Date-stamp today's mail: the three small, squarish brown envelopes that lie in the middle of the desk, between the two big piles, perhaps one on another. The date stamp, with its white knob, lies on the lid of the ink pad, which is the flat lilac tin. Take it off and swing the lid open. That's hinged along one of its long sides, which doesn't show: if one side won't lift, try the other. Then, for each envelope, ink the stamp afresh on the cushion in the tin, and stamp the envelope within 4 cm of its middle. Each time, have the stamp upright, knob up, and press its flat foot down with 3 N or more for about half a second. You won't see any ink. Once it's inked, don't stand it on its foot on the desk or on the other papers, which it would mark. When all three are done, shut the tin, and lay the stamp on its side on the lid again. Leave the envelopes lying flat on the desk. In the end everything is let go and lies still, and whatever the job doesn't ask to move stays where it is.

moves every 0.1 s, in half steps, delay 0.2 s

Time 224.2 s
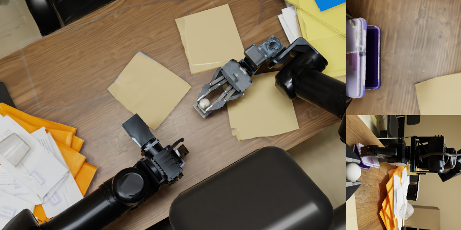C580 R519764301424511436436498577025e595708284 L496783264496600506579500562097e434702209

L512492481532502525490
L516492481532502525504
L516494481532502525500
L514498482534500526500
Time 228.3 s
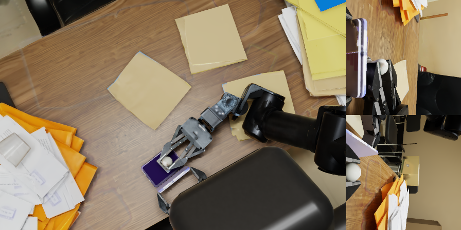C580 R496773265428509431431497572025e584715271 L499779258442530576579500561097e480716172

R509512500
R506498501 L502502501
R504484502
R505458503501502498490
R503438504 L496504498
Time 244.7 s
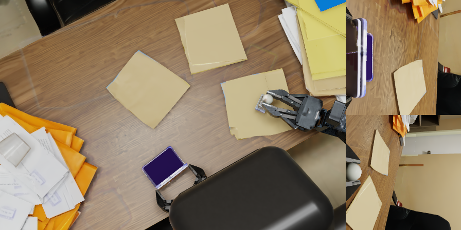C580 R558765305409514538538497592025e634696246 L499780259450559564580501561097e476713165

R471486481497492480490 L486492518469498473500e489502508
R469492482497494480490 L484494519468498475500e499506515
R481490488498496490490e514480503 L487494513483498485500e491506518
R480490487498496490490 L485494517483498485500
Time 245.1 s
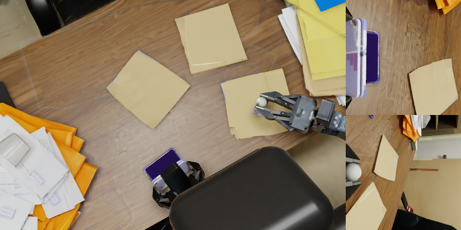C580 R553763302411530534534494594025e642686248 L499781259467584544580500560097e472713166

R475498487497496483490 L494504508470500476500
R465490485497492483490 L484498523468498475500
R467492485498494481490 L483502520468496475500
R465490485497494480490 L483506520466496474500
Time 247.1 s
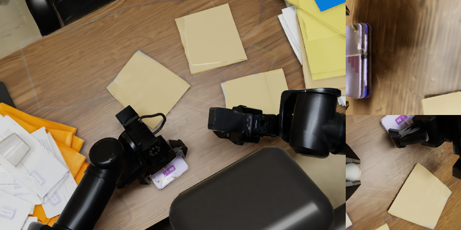C580 R527766288455588513511490599025e625700268 L497785262524592468580500560107e444709209

R454488488497494485490 L447444467528504516500e403446444
R454490488497494483490 L414452452545512527500
R458490503501494480490e406478623 L402454432550514530500
R462490505499494475490e395468624 L400452422553514529500
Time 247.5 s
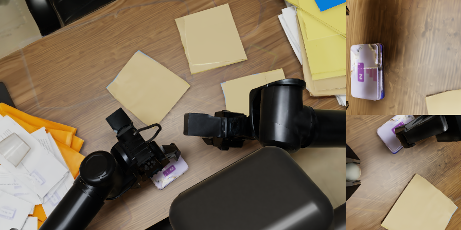C580 R520765284465593508506493600025e609707276 L485774258511599488583498556107e432700197

R457486505500494473490e380468612 L400450418554514530500
R453484508499494470490e372470592 L402448414553514529500
R453486508500494469490e372468576 L417456415544512524500
R453490505501492471490e381462563 L427464418538510522500
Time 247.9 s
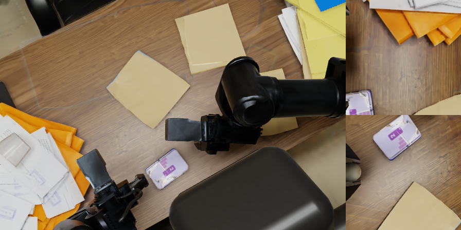C580 R516766281479598504502496600025e594703291 L462763247486593533589497546107e418680173

R454498502502492479490 L455480434523506512500
R460500495501494480490 L475494447509504505500
R463504485498494481490e412458527 L490498475
R462506483499494484490e415456522 L497504483
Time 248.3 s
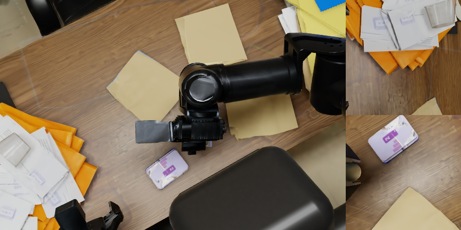C580 R508765280498600502498498600025e572697300 L450757237477581554592500539107e414660162

R455514477503494486490 L504502493
R448522465501496489490 L503500495
R447530446500496496490e421486474 L503500495
R449536445e432486475 L503500495
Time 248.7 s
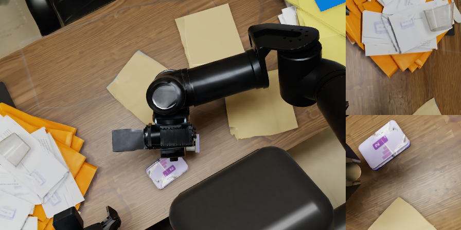C580 R500769274508600500495500600025e556692300 L450757235477581554592501539107e414658161

R463526463
R474518471
R486508484
R496502489e491494500
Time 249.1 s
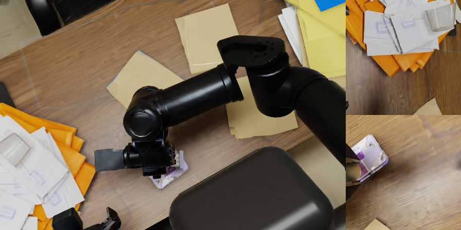C580 R491775266509600502494499600025e546691296 L450757235477582553592500540107e414658161

R502502496e496492504
hold
hold
hold
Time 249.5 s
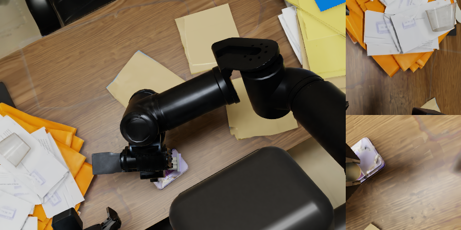C580 R491775265509600501494499600025e544690295 L450757235478582553592499540107e414658161

hold
hold
hold
hold
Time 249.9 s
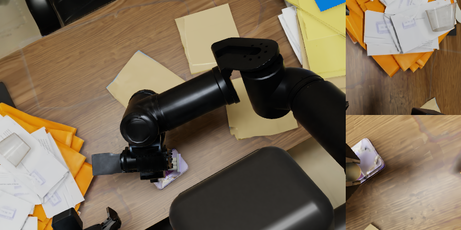C580 R491775265508600501494499600025e544691295 L450757235478582553592499540107e414658161

hold
R502508496
R504518496
R506524492
R506526492
R504524493e495498497
R502520492e496502496
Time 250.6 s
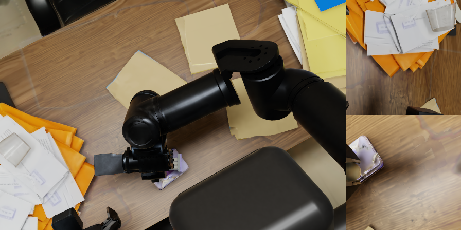C580 R492779265508600502494499600025e544691294 L450757235478582553592499540107e414658161

R500508500500500500520
R501502494498500499520
R500500496498500499515
hold
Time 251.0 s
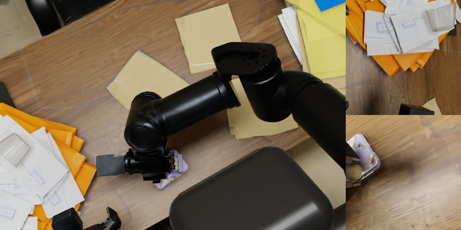C580 R492782265508600501494499600040e544692294 L450757235478582553592499540107e414658161

R497500496
R497500496
R498500495
hold
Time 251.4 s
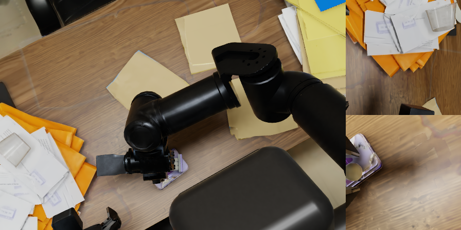C580 R492782264509600501494500600043e544692294 L450757235478582553592499540107e414658161

hold
hold
hold
hold
hold
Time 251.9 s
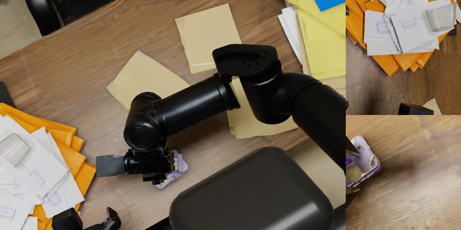C580 R492782264509600501494500600043e544693293 L450757235478582553592499540107e414658161

R500486500
R500474500
R507452508
R518436518
R545454536501502507500
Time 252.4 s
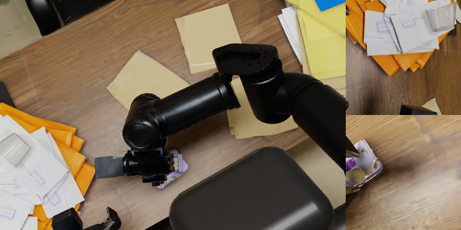C580 R493776263509600500494500600043e547692296 L450757235478582553592499540107e414658161

R571478550502502510500e593482565
R601496562500504509500e622482564
R613502569502502510500
R619504570500504509500
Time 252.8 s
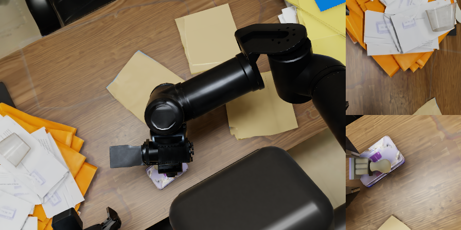C580 R505770271503600500494500600043e563689304 L450757235478582553592499540107e414658161

R621504562497504510500
R622504564499504511500
R623504562499504511500
R621502562497504510500
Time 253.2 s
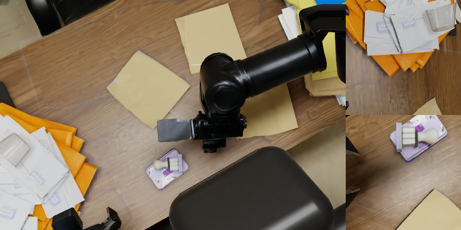C580 R528771286494600501496499600043e592684309 L450757235478582553592499540107e414658161

R623502562498504508500
R626504562500504509500
R626502562500506509500
R620502556499506506500
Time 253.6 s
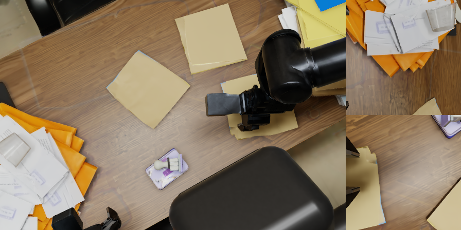C580 R550772299485599500497500600043e619671306 L450757235478582553592499540107e414658161

R609504551499504506500
R577522534
R554540521500504500500
R523548503
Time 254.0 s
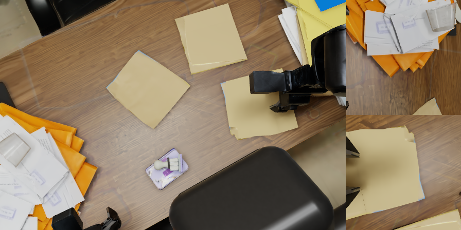C580 R570774310480598500499499600043e634661298 L450757235478582553592499540107e414658161

R513550496
R502540492
R503530495
R503500495e506506492
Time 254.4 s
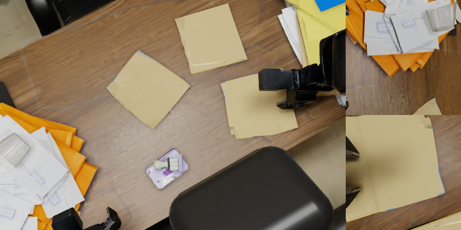C580 R573783311479598500500500600043e634662298 L450757235478582553592499540107e414658161

R500472496e515490488
R501434494
R504408497
R498420508
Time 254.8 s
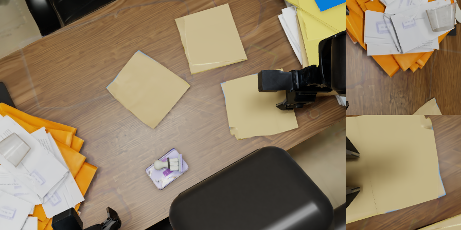C580 R573778309480598499499501600043e636661296 L450757235478582553592499540107e414658161

R497444510
R498472504
R498488504
hold
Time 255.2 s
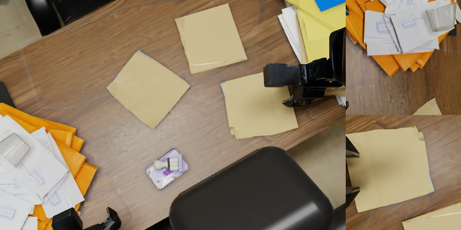C580 R573767310479598500499500600043e639655294 L450757235478582553592499540107e414658161

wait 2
R500512500
R500528500
R500562496
R500588491
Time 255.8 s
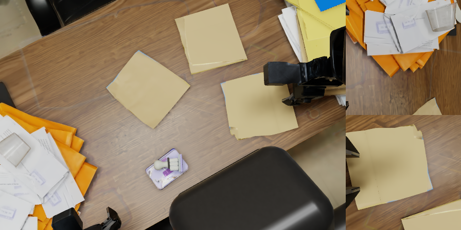C580 R573768311479598500500499600043e638656295 L450757235478582553592499540107e414658161

R502580487
R502560487
R501540494
R501532494
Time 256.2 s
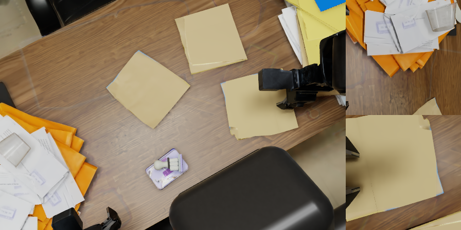C580 R572783311479598500500500600043e634663297 L450757235478582553592499540107e414658161

R503518495
R501508494
R503504495
R503504495
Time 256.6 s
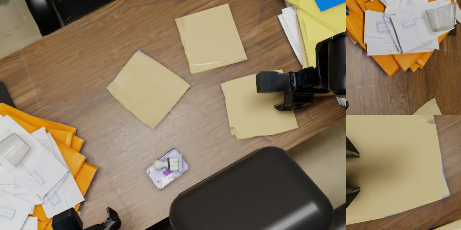C580 R572786311479598500500500600043e633666298 L450757235478582553592499540107e414658161

R503504495
R503504495
R503504495
R503504495
R503492495
R503482495
R504452497
R506430501
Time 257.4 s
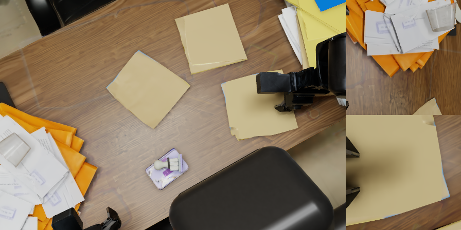C580 R573785309479598500499500600044e634664297 L450757235478582553592499540107e414658161

R509418505
R513418502
R508440502
R505462503
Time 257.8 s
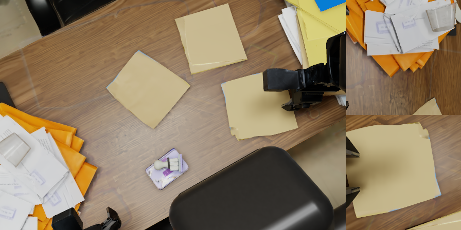C580 R575770308480598499499501600044e639657294 L450757235478582553592499540107e414658161

R502482501
R501492503
hold
hold
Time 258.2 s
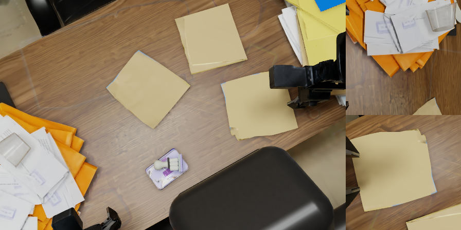C580 R576766308479598500499500600044e641652292 L450757235478582553592499540107e414658161

hold
hold
hold
hold
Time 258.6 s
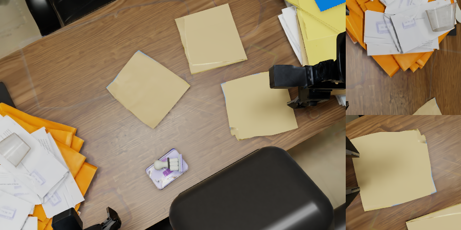C580 R576765309479598500499500600044e641652292 L450757235478582553592499540107e414658161

hold
hold
hold
hold
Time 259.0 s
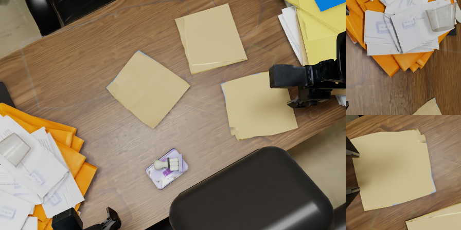C580 R576765309479598500499500600044e641652292 L450757235478582553592499540107e414658161

hold
hold
hold
hold
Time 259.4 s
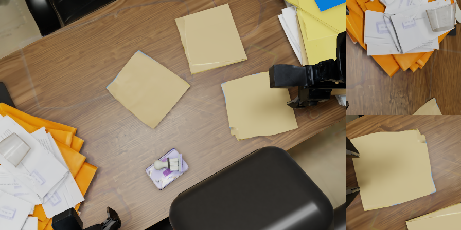C580 R576765309479598500499500600044e641652292 L450757235478582553592499540107e414658161

done
